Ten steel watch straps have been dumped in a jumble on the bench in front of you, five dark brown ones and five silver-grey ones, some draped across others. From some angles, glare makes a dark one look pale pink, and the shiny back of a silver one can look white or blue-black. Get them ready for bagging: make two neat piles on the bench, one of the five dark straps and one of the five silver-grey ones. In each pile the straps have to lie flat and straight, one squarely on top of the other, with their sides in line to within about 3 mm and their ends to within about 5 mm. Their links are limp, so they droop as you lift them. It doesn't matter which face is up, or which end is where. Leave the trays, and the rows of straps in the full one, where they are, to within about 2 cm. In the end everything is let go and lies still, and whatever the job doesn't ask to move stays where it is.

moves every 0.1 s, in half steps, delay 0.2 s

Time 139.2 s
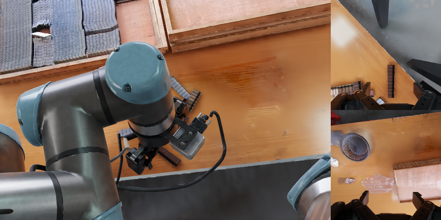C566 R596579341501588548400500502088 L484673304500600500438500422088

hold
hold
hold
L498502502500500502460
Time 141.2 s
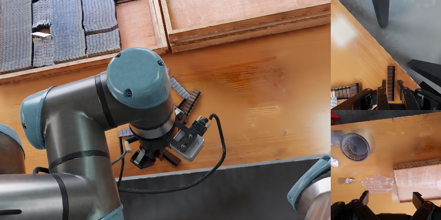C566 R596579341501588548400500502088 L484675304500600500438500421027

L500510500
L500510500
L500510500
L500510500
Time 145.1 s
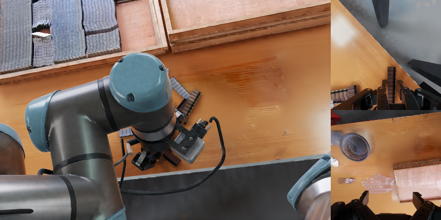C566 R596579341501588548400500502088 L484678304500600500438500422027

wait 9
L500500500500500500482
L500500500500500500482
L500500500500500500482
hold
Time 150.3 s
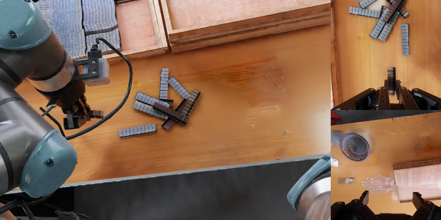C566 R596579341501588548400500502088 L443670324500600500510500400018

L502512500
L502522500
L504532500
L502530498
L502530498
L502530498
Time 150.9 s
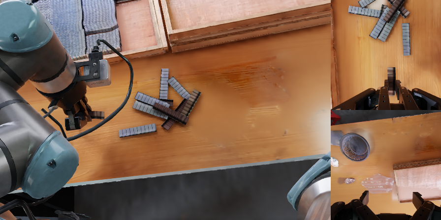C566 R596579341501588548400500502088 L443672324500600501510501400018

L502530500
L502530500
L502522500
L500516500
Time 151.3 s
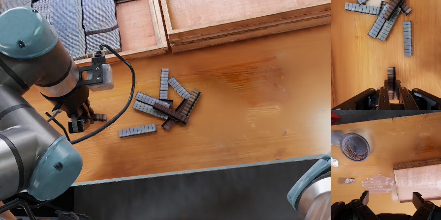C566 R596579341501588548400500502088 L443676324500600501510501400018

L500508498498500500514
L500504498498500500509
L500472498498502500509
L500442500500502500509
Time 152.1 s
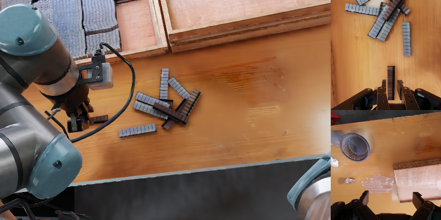C566 R596579341501588548400500502088 L444673324500600500509500400027

L500492502
L502496502
hold
hold
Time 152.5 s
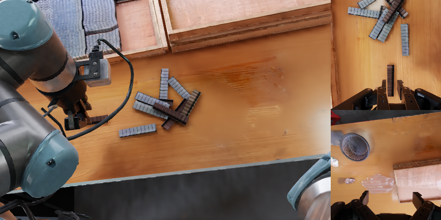C566 R596579341501588548400500502088 L443671323500600500509500400027

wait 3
L514502497
L555504492500496500500
L606506483500492500500
L649508468500488500500
L668510456500488500500
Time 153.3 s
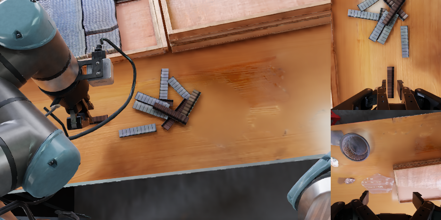C566 R596579341501588548400500502088 L446671323500600500509500400027

L648510454500490500500
L607508463500492500500
L566504475
L535502487
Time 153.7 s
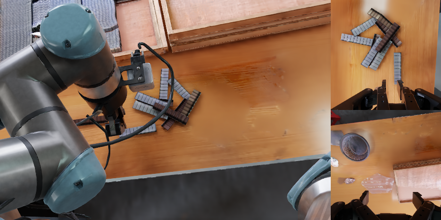C566 R596579341501588548400500502088 L466672319499600500514500401027

L517500493
L508500497
hold
hold
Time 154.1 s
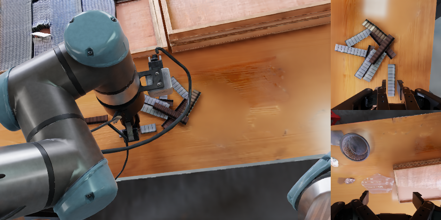C566 R596579341501588548400500502088 L470672317499600500515500401027

hold
hold
hold
L498512500
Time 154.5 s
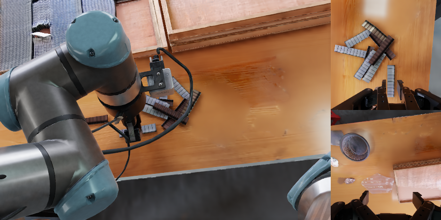C566 R596579341501588548400500502088 L470672317500600500516500401027

L498524500
L498536500
L496542498
L496540498
L496530498
L496520498
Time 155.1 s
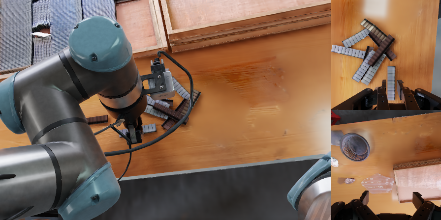C566 R596579341501588548400500502088 L470675317500600500516500401027

L498512498
L498506500
hold
hold
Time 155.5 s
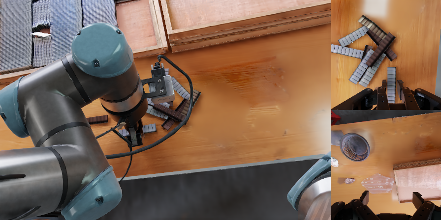C566 R596579341501588548400500502088 L470678317500600500516500401027

L498498500500500500482
L500498500500500500482
L500498500500500500482
hold
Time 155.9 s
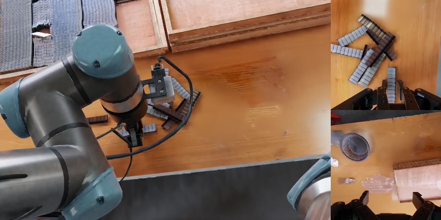C566 R596579341501588548400500502088 L470679317500600500516500401027

L500456500500500500491
L500416500500500498491
L502418500500500498491
L502434500
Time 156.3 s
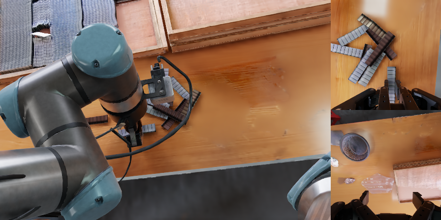C566 R596579341501588548400500502088 L470677317499600500516500401017

L500460500
L500480500
L502490500
L502496502
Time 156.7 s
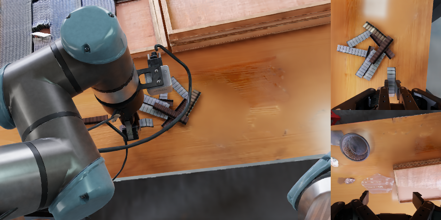C566 R596579341501588548400500502088 L470669317500600500516500401017

hold
hold
L500504500
L500504500
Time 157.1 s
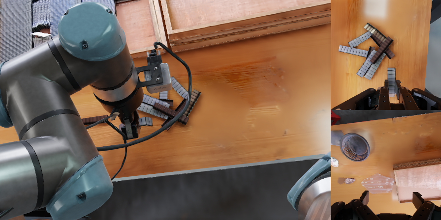C566 R596579341501588548400500502088 L470668317500600500516500401017

hold
hold
hold
hold
hold
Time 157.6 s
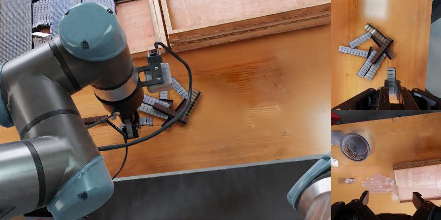C566 R596579341501588548400500502088 L470668317500600500516500401017

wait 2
L493500507
L478500526
L452502552500504500490
L423502578500506500490
L395502600500508500490
L373504608500510500490
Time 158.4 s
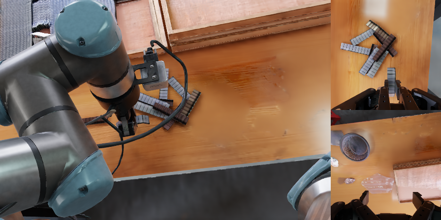C566 R596579341501588548400500502088 L467669319500600500515500401017

L361506605500510500490
L364506591500508500490
L388506569500506500490
L422504546
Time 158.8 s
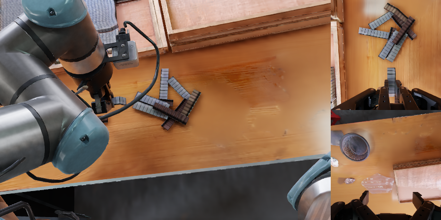C566 R596579341501588548400500502088 L453669331500600500511500401017

L454502526
L477500514
L489498507
L496498506
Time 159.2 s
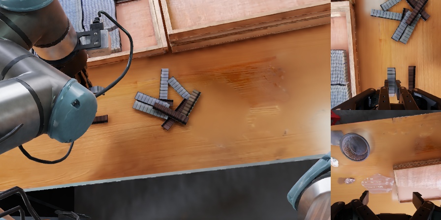C566 R596579341501588548400500502088 L442670338500600499509499400017

L500498504
hold
hold
hold
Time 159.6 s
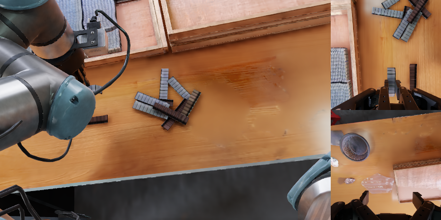C566 R596579341501588548400500502088 L442670338500600499509499400017

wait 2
L500512500
L500524500
L500534498
L498536498
L498536498
L498536498
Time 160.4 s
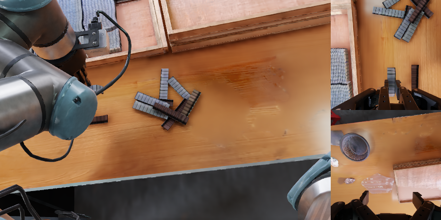C566 R596579341501588548400500502088 L442672339500600500509500400017

L498534498
L498530498
L498522496
L498514496
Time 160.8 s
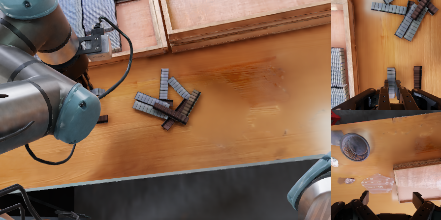C566 R596579341501588548400500502088 L442676339500600500509500400017

L498508496500500500514
L498504498500500500509
L498474498500500500509
L498444498500500500509
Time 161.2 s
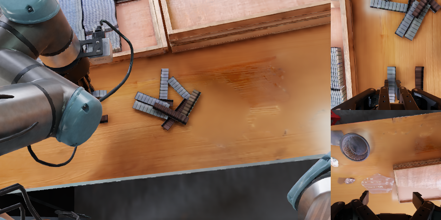C566 R596579341501588548400500502088 L442678339500600500509500400017

L498444498500500500508
L500452500
L500470500
L500484500
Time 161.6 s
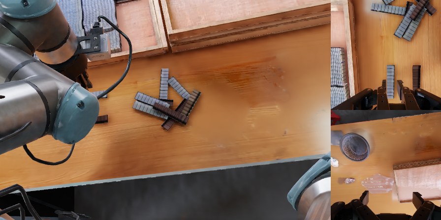C566 R596579341501588548400500502088 L442673339500600500509500400026

L500492500
L500496500
hold
hold
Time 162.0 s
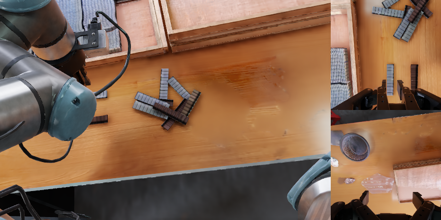C566 R596579341501588548400500502088 L442671339500600500509500400027

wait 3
L518500499502508500500
L569502496504526500500
L636502485508552501500
L699504466510578501500
L739504443512594499500
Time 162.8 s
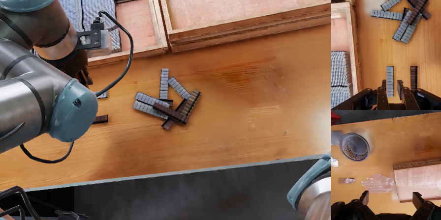C566 R596579341501588548400500502088 L445670339500600501505501400027

L695502448510576499500
L686502435510572499500
L645502440508556499500
L602500454506540498500
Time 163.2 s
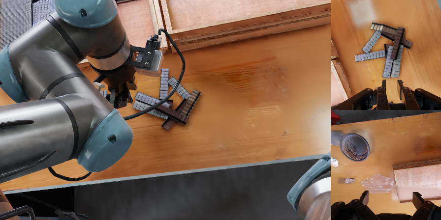C566 R596579341501588548400500502088 L469671334501600505473505404027

L565500469504526500500
L534500483502514500500
L517500491500508500500
L508500497
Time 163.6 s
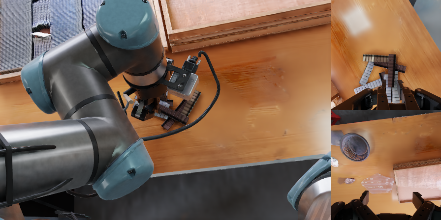C566 R596579341501588548400500502088 L483671328503600508455508411027

L504502498
hold
hold
hold
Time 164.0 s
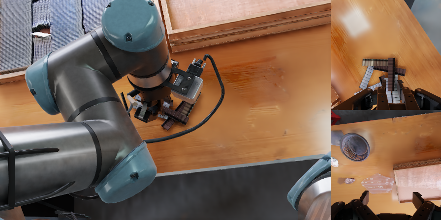C566 R596579341501588548400500502088 L484671327503600507453508412027

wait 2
L498512500
L498524502
L498534502498500500500
L498542502496500500500
L498538500
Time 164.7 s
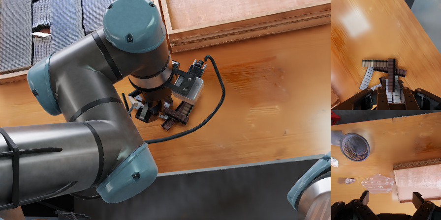C566 R596579341501588548400500502088 L485672327503600507453508412027

L498528500
L498518500
L498510500
L498506500
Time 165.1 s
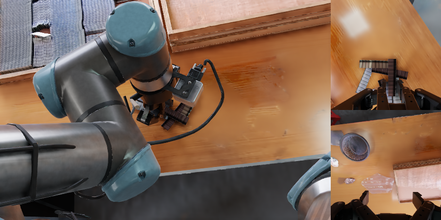C566 R596579341501588548400500502088 L485677328503600506453507412027

hold
hold
L498500500500500502482
L498498498500500502482
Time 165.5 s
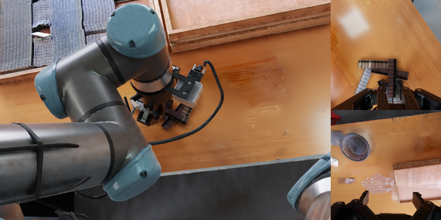C566 R596579341501588548400500502088 L485677328503600506453506412027

L498498498500500502482
hold
L498448498500500502490
L500398500500500500491
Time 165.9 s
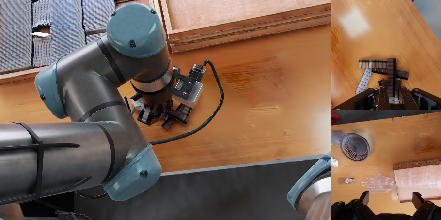C566 R596579341501588548400500502088 L485677328503600506453506412018

L502400500500500500491
L500418500500500500491
L500448500
L500470500
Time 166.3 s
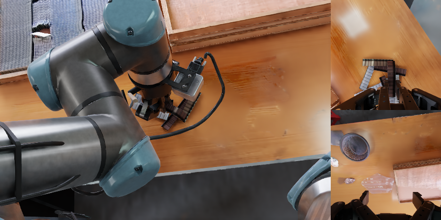C566 R596579341501588548400500502088 L485668328503600505453506412018

L500484500
L502490500
L502494500
hold
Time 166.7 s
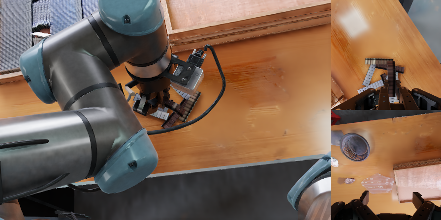C566 R596579341501588548400500502088 L484665328502600505453506412018

hold
hold
hold
hold
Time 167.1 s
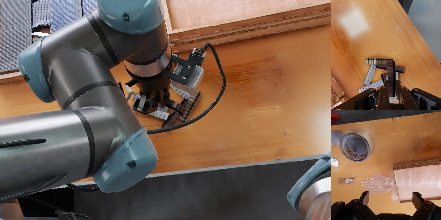C566 R596579341501588548400500502088 L485664328503600505453506412018

L474502502498490500490
L411502505496464500490
L331504500492432501490
L266510485490404501490
L299510483492418501490
L298514467492414501490
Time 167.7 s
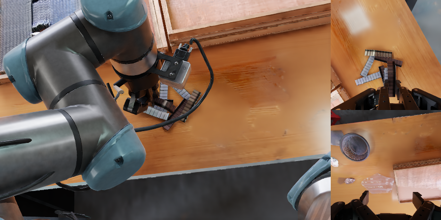C566 R596579341501588548400500502088 L476664328502600504464505407018

L336516464492430501490
L382512470494448502490
L426510478496466502490
L459506485498482502490
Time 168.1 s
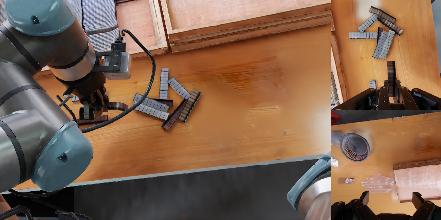C566 R596579341501588548400500502088 L449666325501600501502501400018

L479504490498492502490
L488502495
L494502498
L496502498
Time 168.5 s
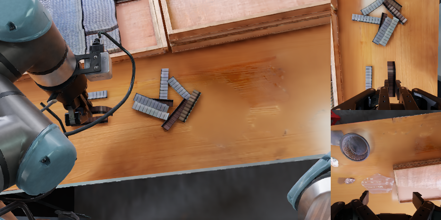C566 R596579341501588548400500502088 L445666324500600500510500400018

hold
hold
hold
hold
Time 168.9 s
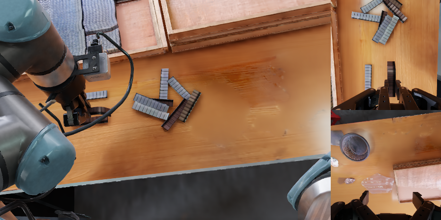C566 R596579341501588548400500502088 L444667323499600500510500400018

hold
L494508500
L486518499
L482522499
L478530498
L476532498
L480528498
L482528499
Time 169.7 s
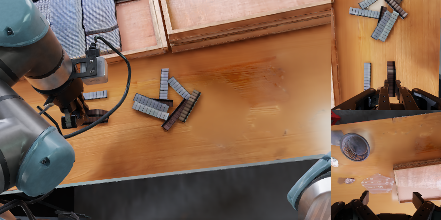C566 R596579341501588548400500502088 L442669323500600500510500400018

L484530499
L486526501
L490526501
L492526501
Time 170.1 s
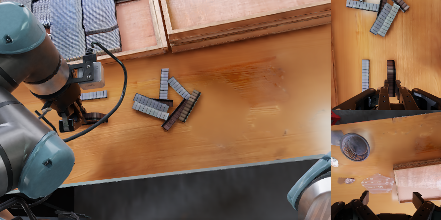C566 R596579341501588548400500502088 L440673323500600500510500400018

L494526500
L496520500
L498512500
L498506500500498500514
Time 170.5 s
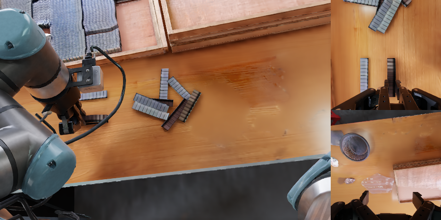C566 R596579341501588548400500502088 L439676323500600500510500400018

L500502500500498500509
L500472502500498500509
L502440502500498498509
L502442502500500498508
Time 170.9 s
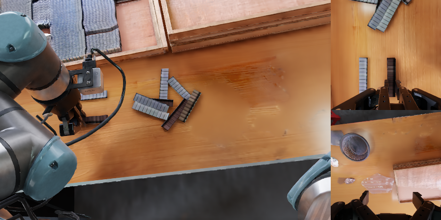C566 R596579341501588548400500502088 L439677323499600500510500400018

L502452502
L500470500
L500484500
L500490502
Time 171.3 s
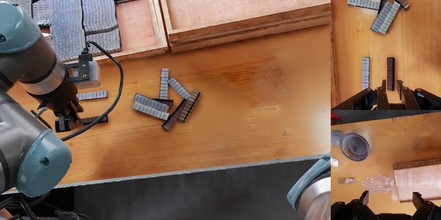C566 R596579341501588548400500502088 L439671323500600499510499401026

L502494502
hold
hold
hold
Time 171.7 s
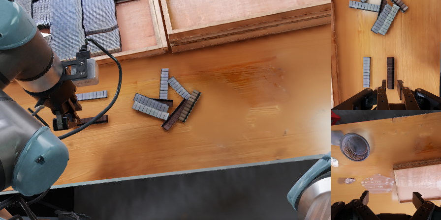C566 R596579341501588548400500502088 L439669323500600500510500400027

hold
hold
hold
hold
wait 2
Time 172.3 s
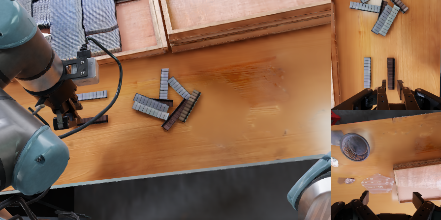C566 R596579341501588548400500502088 L439669323500600500510500400027

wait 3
L502500500500498502500
L508498505502494502500
L519496510502488502500
L533494517502480504500
L550492524502474504500
L566490527502466506500
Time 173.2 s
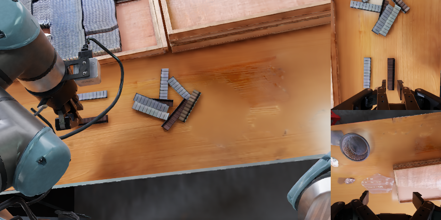C566 R596579341501588548400500502088 L440670323499600500512500401027

L580490531502458506500
L594492534503452508500
L606492533503448508500
L618494532505444508500
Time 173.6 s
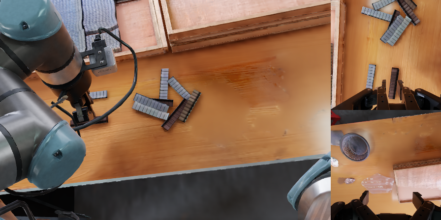C566 R596579341501588548400500502088 L447669326497600500525501403027

L628496529507442509500
L634500525509440509500
L639502519511438509500
L642506512511438509500
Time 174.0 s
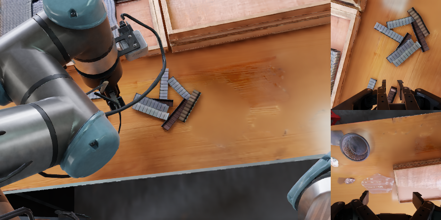C566 R596579341501588548400500502088 L460668330493600501547504412027

L642508506513440507500
L639510499513442507500
L633512495514446505500
L623512490514450503500
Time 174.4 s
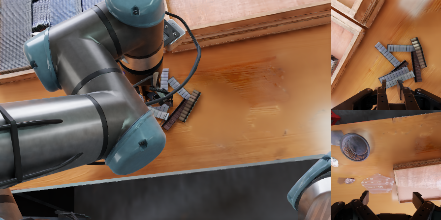C566 R596579341501588548400500502088 L477669332489599503567510427027

L609512487512456503500
L595512488512462503500
L577510488510470501500
L557508491508478501500
